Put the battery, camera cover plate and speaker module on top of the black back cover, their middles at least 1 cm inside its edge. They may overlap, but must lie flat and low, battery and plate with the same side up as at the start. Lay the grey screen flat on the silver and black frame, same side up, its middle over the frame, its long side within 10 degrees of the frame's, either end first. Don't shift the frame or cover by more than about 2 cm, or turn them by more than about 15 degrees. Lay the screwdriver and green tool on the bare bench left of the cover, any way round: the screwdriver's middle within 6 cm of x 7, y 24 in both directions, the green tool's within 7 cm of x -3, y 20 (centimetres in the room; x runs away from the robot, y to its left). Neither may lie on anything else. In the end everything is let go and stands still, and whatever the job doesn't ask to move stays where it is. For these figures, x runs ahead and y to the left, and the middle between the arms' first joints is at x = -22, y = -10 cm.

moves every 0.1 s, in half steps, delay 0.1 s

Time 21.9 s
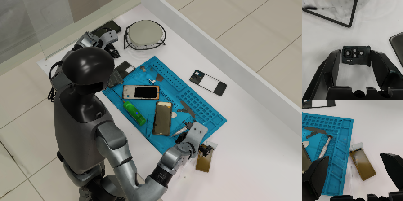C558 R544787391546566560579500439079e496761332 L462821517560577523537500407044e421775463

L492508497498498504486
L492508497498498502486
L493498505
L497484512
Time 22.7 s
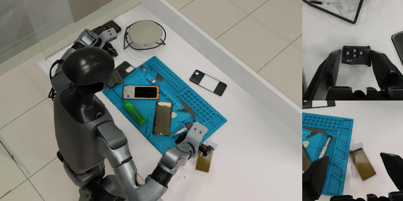C558 R544787391546566560579500439079e496761332 L459819518556580522539498408044e421773464

L507476509505504494490
L507476511507502495490
L507476511507502495490
L507476511507502495490
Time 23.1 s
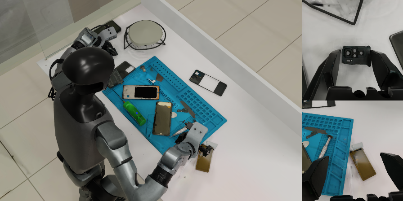C558 R544787391546566560579500439079e496761332 L459818517556580522539498408044e421773464

L505484509
L505488507
L504492502
L502496500
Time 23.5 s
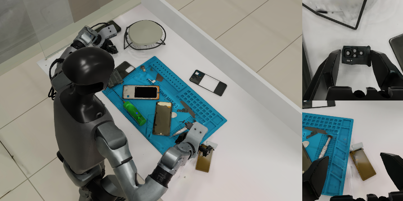C558 R544787391546566560579500439079e496761332 L460816519557579523538499408044e420772465

hold
hold
hold
L514500483500508500490
L529498469500516500490
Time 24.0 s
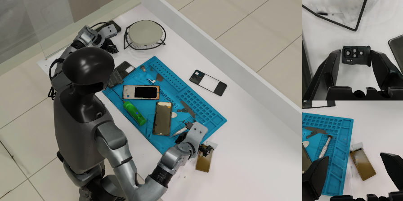C558 R544787391546566560579500439079e496761332 L460815518558578523538499407044e420773464

L550496436500528500490
L562498409500536500490
L559492401500538500490
L553486408500534498490
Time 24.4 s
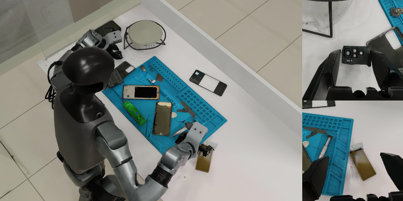C558 R544787391546566560579500439079e496761332 L469815505561578512520500402044e418775462

L539494429500526500490
L527506442498520500490
L515520467498512500490
L505528484
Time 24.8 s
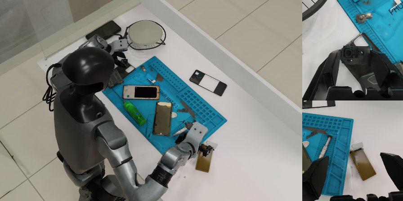C558 R544787391546566560579500439079e496761332 L474815495562578504507500400044e416777460

L503528494
L500526498
L500516500
L498510500
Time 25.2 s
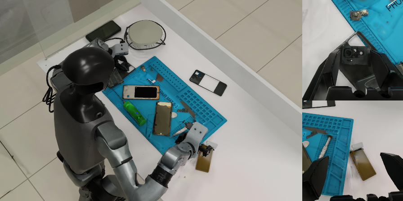C558 R544787391546566560579500439079e496761332 L474818494563578502506499400044e417779459

L498506500
L500504500
L500504500
L500504500
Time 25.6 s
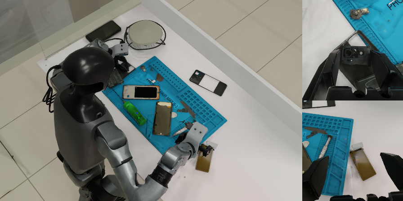C558 R544787391546566560579500439079e496761332 L474818494563578502506499400044e417779459

hold
hold
hold
hold
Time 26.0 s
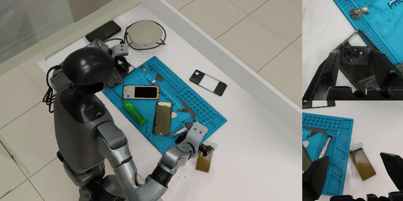C558 R544787391546566560579500439079e496761332 L474819495562578503506499400044e417779459

L500500498500500500517
L500500500500500500517
L500500500500500500513
hold
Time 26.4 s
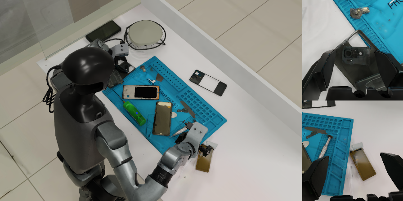C558 R544787391546566560579500439079e496761332 L474819495563578503506499400060e417779459

L503488506
L509476513
L529472495500502498500
L545476470500506498500
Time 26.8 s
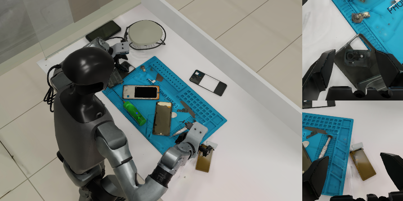C558 R544787391546566560579500439079e496761332 L476816495563578503506499400061e419779460

L576486435498512496500
L598492417499516494500
L609498404499516494500
L607498403502514496500
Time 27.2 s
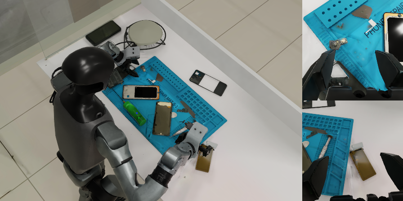C558 R544787391546566560579500439079e496761332 L493814482566575496497497400061e428781458

L607496401502512498500
L605494403502510498500
L603496403502508500500
L601498403502506502500
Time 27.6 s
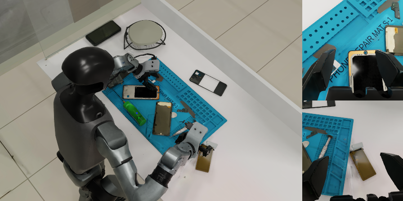C558 R544787391546566560579500439079e496761332 L513812463568572491490497401061e443784452

L599498403504504502500
L597498406
L579498425
L564498440504502500500
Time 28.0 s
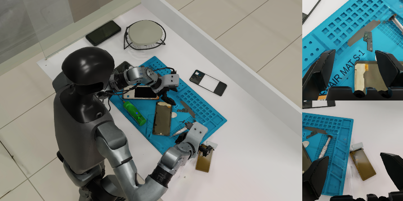C558 R544787391546566560579500439079e496761332 L529811447568573490488497401061e456782444

L535498469
L517496488
L508492497
L509490495
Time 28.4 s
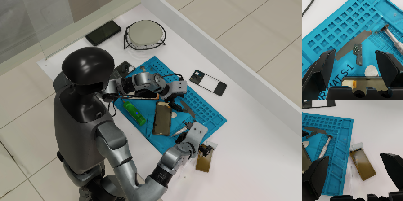C558 R544787391546566560579500439079e496761332 L534812442567574490488498401061e462780439

L509488495
L509488493
L505492494
L503496494
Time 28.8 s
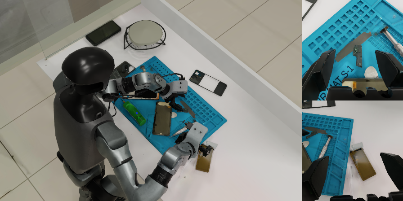C558 R544787391546566560579500439079e496761332 L534812442568573491488498401061e462779439

L502496496
hold
hold
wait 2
L502516498500500502479
